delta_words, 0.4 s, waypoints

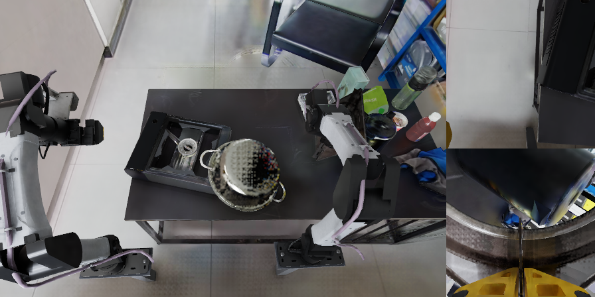R 419 694 461, 83 54 13, 38 -74 56, 2. L -378 576 382, -2 89 46, 100 -1 6, 94. Camera 889, 1 86 51, 100 -1 0

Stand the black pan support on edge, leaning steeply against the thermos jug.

R right 19 up 14 near 9 tipnear 5 ccw 2 tipright 9 close 2 L right 0 tipaway 0
